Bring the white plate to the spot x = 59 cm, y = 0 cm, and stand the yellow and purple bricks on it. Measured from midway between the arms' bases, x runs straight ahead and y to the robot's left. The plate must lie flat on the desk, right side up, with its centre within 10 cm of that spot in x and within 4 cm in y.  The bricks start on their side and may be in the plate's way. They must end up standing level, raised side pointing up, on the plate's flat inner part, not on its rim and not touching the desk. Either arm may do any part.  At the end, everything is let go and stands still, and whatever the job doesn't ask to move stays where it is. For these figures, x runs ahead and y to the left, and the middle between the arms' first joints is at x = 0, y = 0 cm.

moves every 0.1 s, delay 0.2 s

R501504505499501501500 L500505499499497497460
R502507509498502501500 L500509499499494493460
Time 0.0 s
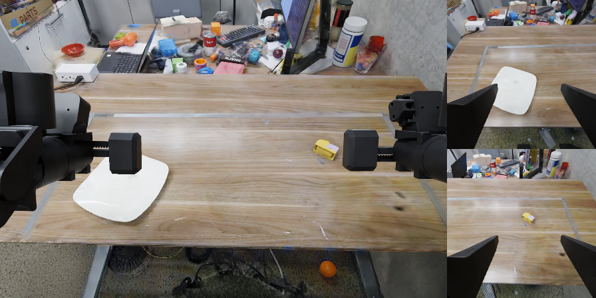C547 R570592336502562578600498499087 L446592335501564577600501498087

R502518521496505502500 L500521497498485485460
R503525530495507503500 L500529496497478478475
R504533540493509504500 L500538495496471473500
R506536544492511505500 L499542494497468470500
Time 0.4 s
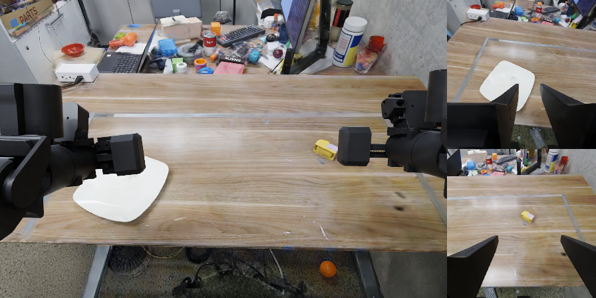C547 R571599343505567574600500493087 L446599334498566575597484517027

R506538547492512505500 L501544494498467470500
R505538547492512504500 L499545494499466471500
R506539547492511503500 L500544494501465472500
R506537546493511503500 L500544494501464472500
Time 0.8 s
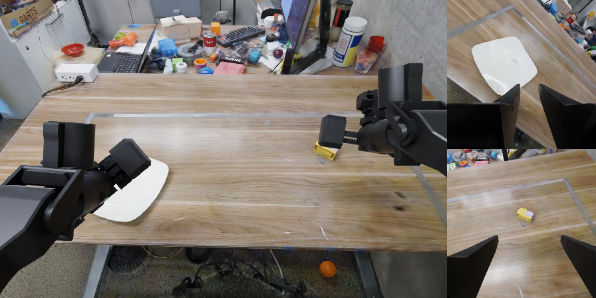C547 R573614361511575565597505478087 L446616331490571570566452558025

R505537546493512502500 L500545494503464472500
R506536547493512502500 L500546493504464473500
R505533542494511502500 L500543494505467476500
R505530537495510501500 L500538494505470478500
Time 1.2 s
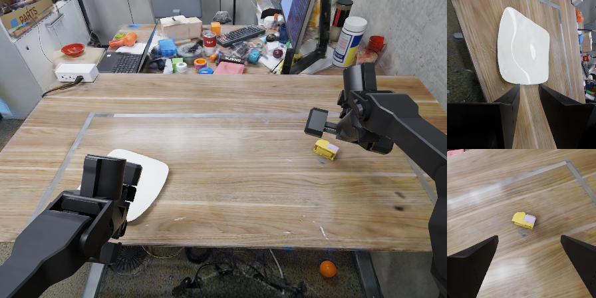C547 R575631380519582554592504462087 L446634328482574565510436576025

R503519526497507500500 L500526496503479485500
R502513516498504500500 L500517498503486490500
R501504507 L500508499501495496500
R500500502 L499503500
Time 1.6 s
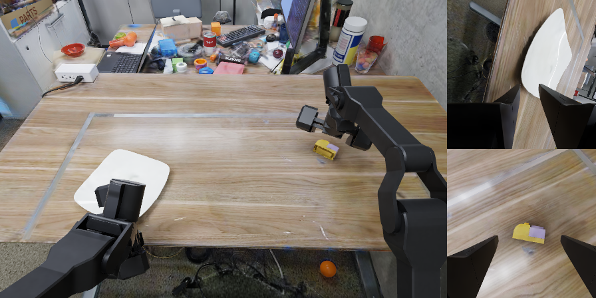C547 R576641390523585547588502453087 L446645326477575562472434569025

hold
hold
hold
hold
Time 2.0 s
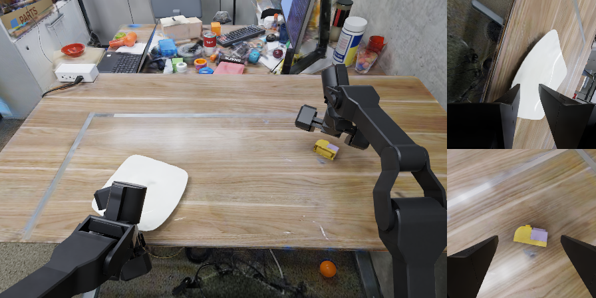C547 R576641391523585547588502453087 L446646326477575562470434569025

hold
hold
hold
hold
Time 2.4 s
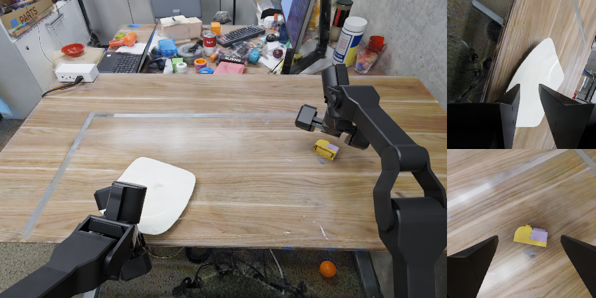C547 R576641391523585547588502453087 L446646326477575562470434569025

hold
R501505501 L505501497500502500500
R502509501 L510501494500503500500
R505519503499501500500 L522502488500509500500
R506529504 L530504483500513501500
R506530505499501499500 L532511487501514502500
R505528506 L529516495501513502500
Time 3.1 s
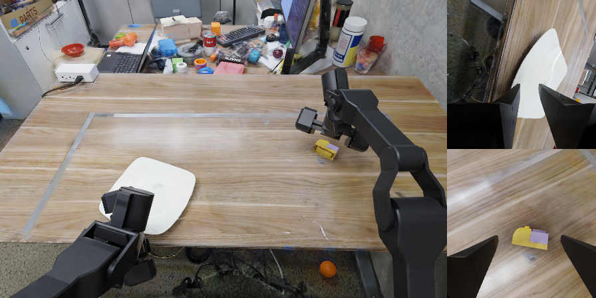C547 R577647392524585546588502452087 L453646322484575564478434571025

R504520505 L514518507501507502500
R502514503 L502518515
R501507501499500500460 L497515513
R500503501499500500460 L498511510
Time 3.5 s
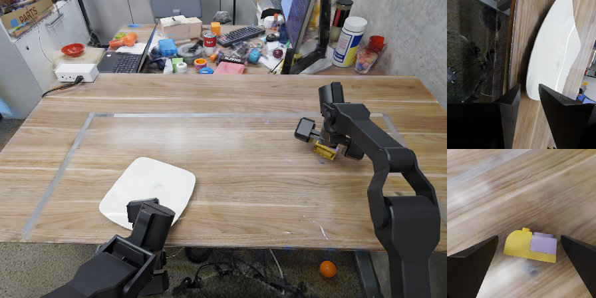C547 R579656394525585546587501451087 L460653323489574567488432573025

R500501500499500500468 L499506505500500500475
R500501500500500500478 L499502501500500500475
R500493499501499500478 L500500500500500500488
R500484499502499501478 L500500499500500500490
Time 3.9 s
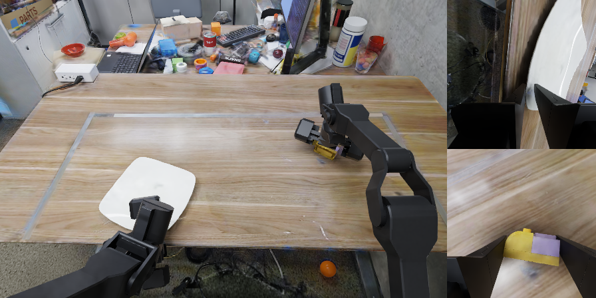C547 R579656394525586545587501451062 L460656326490573567487432572010

R499471487503500501490 L504501502500501500490
R496464474502501502490 L509501506500503500490
R494480451500505502490 L520500514500506501490
R492496437499509501490 L530499521500508500490
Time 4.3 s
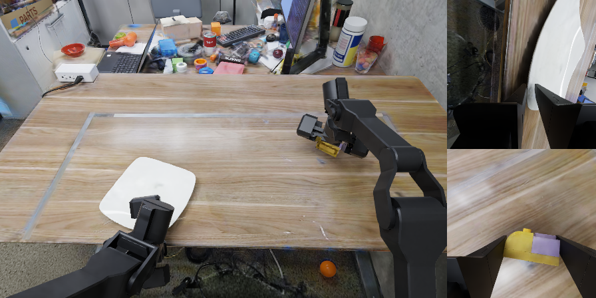C547 R578646389524584548587503451062 L461656327490573567488432572010

R491509429497510500490 L541498530500511500490
R491507429497510500490 L547499536500513500491
R491508431498508500490 L551498540500514500491
R492511433499507499490 L552498540500514500491
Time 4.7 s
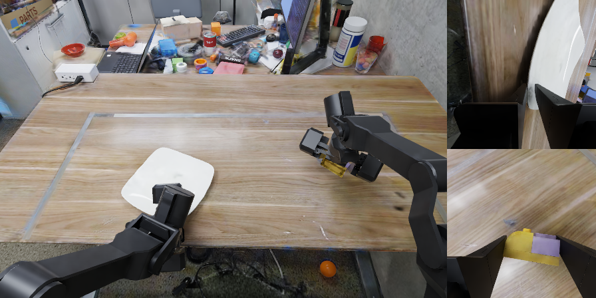C547 R575645363529586543580503441062 L475655338498573568498432573009

R494521456499504499490 L550497540500513500491
R498528478 L548498540500513500491
R500524494 L541499534500512500491
R500516498 L535499528500510500491
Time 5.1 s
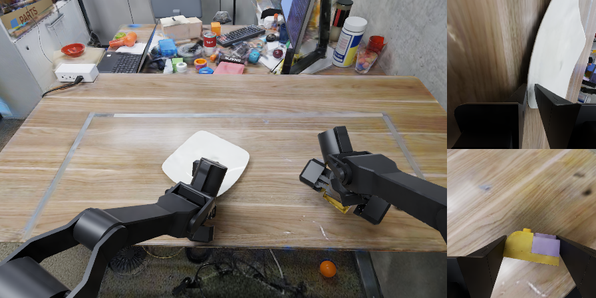C547 R573651344532586540576502435062 L495655355511573567511432572009

R500507499500500500518 L523500518500507501491
R501503499500501500518 L515501512500504501491
R500501500500500500517 L507501505500502500521
L502501501499501500521
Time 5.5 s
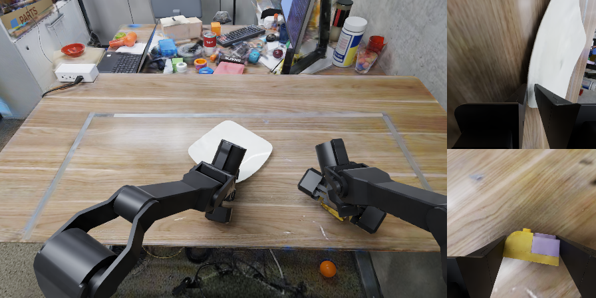C547 R573655344532586540576502435081 L505655363518573566519432571009

R499495498 L498498492499500500520
R498488496 L496492487
R497475495495499505506 L481483481
R495466494489498508506 L467477477500500501500
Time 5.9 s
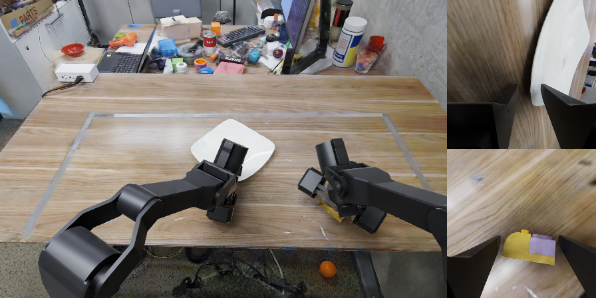C547 R572653343532586540576501436080 L505655361519574564520433571031

R500471499479498518505 L449475483499499501540
R503483503471497525500 L441475489499499501540
R506492505472499528500 L440477493499498501540
R505495504476500527500 L445479493499498501521
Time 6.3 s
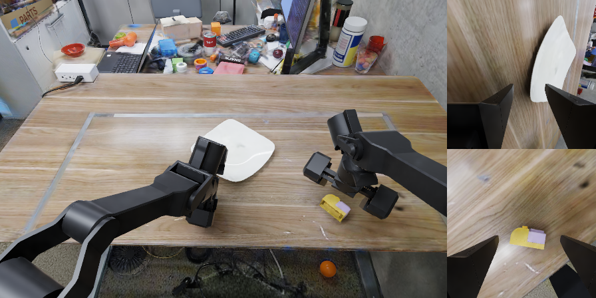C547 R572643343511598516577502436085 L488644355518575564519433572064

R503497503484502520500 L462486495500498501506
R501497501490502513500 L475491496
R500499501496501506500 L491496498
L496499499
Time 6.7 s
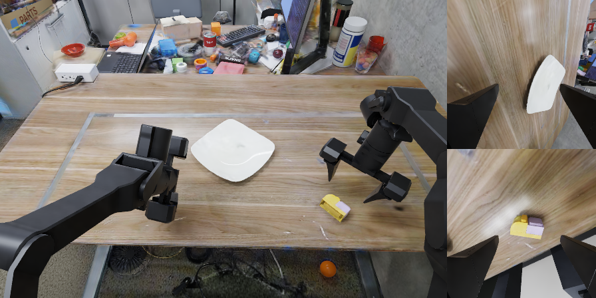C547 R574641344484598492575507434085 L472638353516575564518434573084

hold
hold
hold
hold
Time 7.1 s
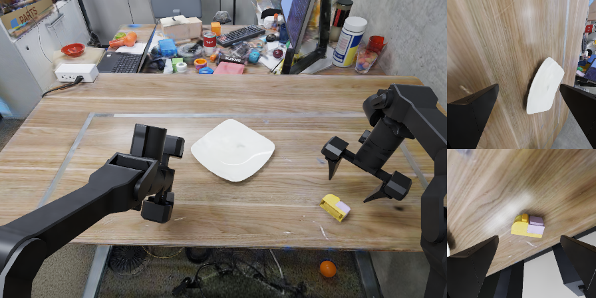C547 R574641344481598490574507433085 L471637353516575564518434573084

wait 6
R498505499498501501500
R498509499497503503500
R496521496491508506500
R495529494487512509500
R494531494486510507500
R494528495489505506500
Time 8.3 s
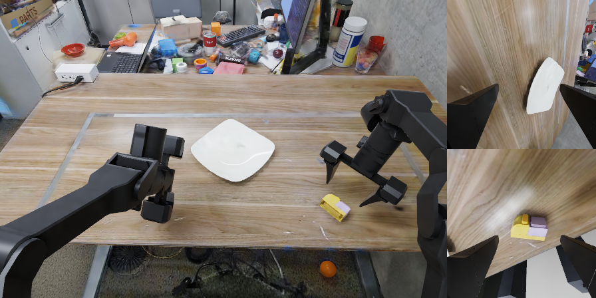C547 R573649343473595483567505426085 L471637353516575564518434573084

R495520497493501503500
R497513498496500502500
R499506500498500501460
R500502500499500500460
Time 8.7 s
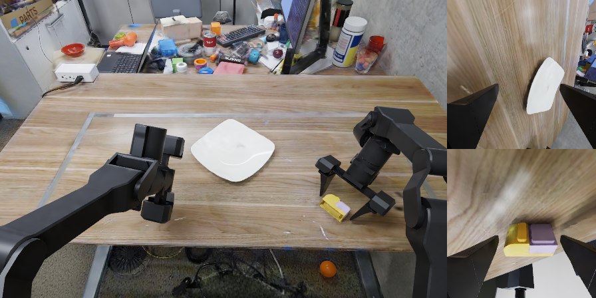C547 R571657341468591473564500423085 L471637353516575564518434573084

R499500500500500500469
R500500499500500500481
R501499499500500500481
R501500500500500500481
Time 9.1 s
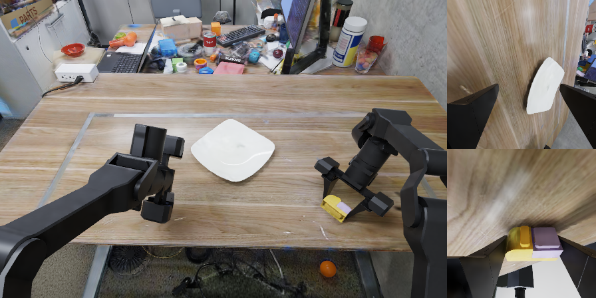C547 R571658341467590473564500423060 L471637353516575564518434573084

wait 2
R499493500502501499490
R499485500505501498490
R492471506516496495490
R485463512525492493490
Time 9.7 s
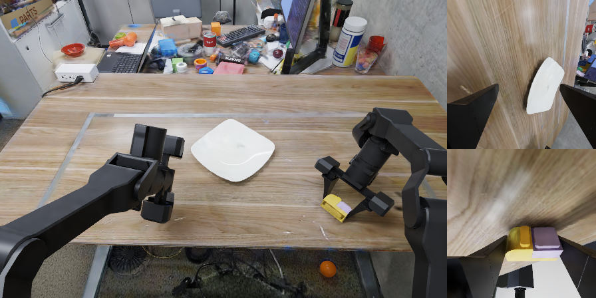C547 R571655341468592476563502423060 L471637353516575564518434573084

R470472522533481493490
R460485527534472492490
R451493529535468491490
R450492530536469491490
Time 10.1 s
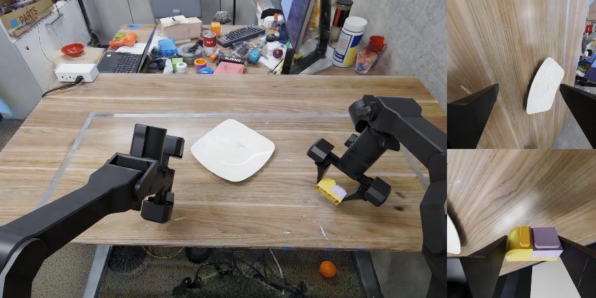C547 R560644349478597508580523445060 L471637353516575564518434573084

R450491530537472491490
R448491531538473491490
R446490532539476490490
R444490531540478491490
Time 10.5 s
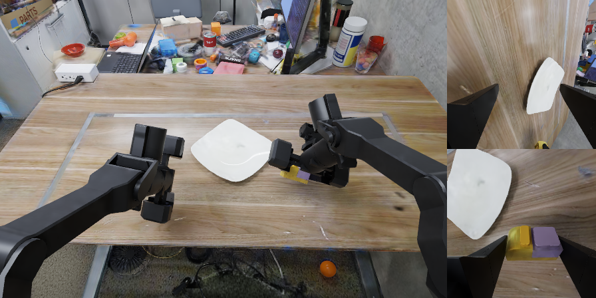C547 R539641361477585547596528496060 L471637353516575564518434573084

R448490530539482492490
R450491528537485493490
R465493520526490495490
R477495512517495497490
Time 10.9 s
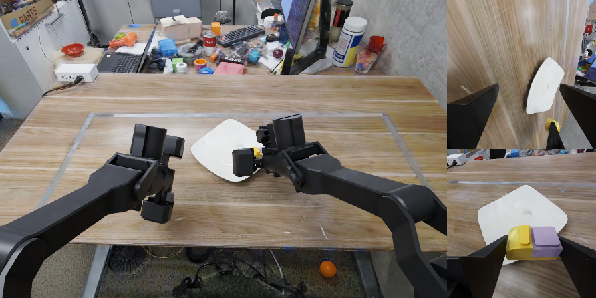C547 R518638374467553578594508534060 L471637353516575564518434573084

R491496506508498499490
R498500502
hold
hold
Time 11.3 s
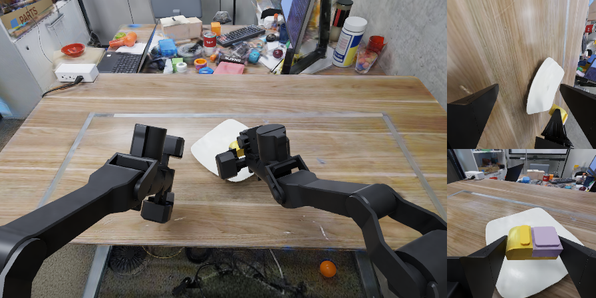C547 R512637377465542584592500539060 L471637353516575564518434573084

hold
hold
R498504506
R496509511
R492518526
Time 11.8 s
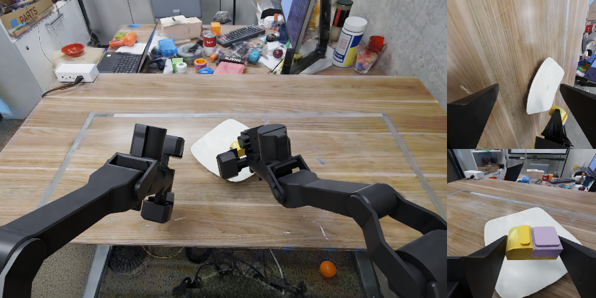C547 R512637377465542584592500539060 L471637353516575564518434573084

R488525537
R489530534500501500490
R491532525
R495525513
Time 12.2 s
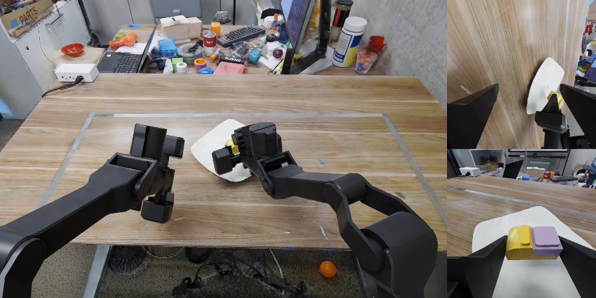C547 R508647389465542584592500539060 L471637353516575564518434573084

R497516506
R499505503501500501518
R500501501501500501518
R500499501500500500516
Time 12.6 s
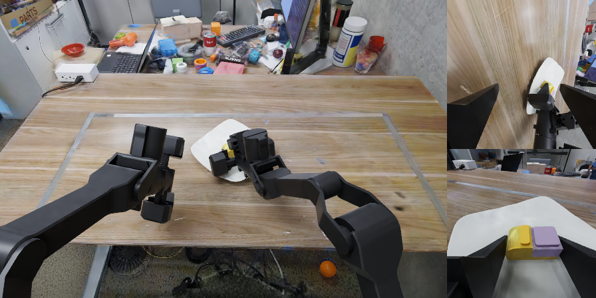C547 R506655392465542584592500538061 L471637353516575564518434573084

hold
R503495495
R505491490
R509479478
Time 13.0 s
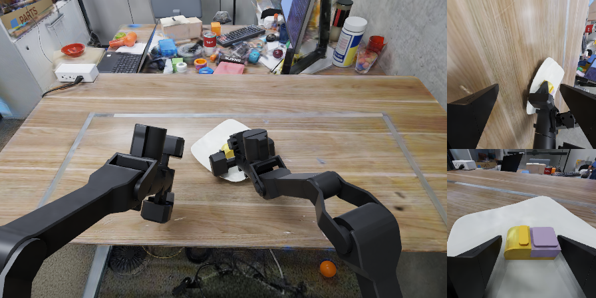C547 R507654391465543584592500538076 L471637353516575564518434573084

R513469468
R516462464500500500510
R515462465500500500510
R511473474500500500505
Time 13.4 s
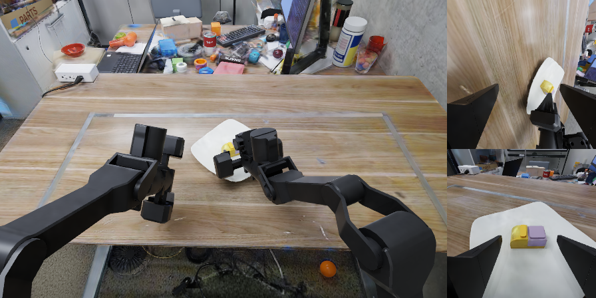C547 R511643381465542584592500538081 L471637353516575564518434573084

R507483483
R503492493
R501497498
hold
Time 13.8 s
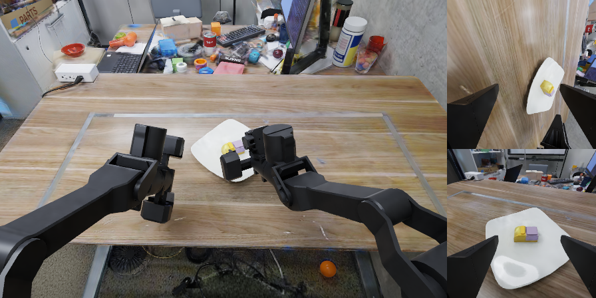C547 R514634374465542584592500538086 L471637353516575564518434573084

hold
hold
hold
hold
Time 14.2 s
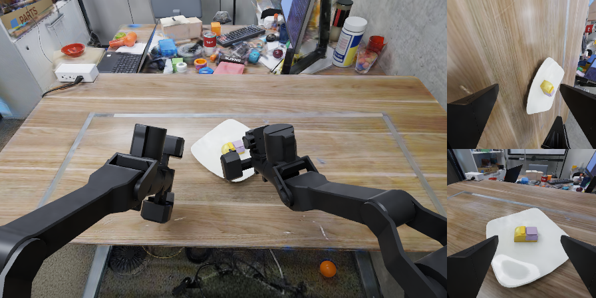C547 R515634374465542584592500538086 L471637353516575564518434573084

hold
hold
hold
hold
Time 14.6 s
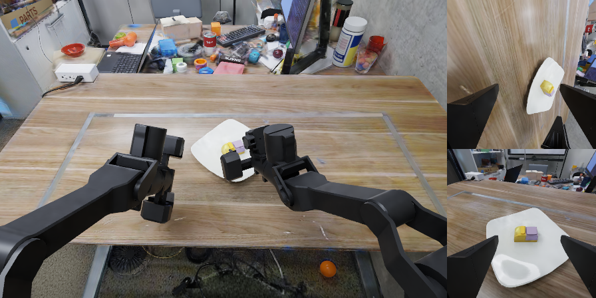C547 R515634374465542584592500538086 L471637353516575564518434573084

hold
hold
hold
hold
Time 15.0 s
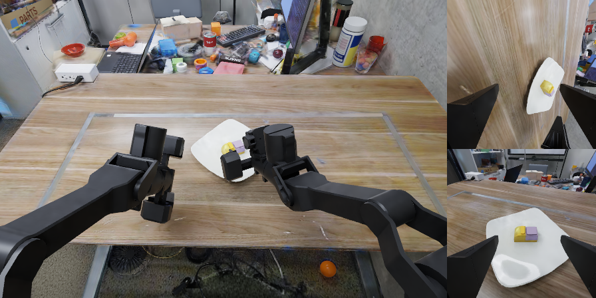C547 R515634374465542584592500538086 L471637353516575564518434573084

done
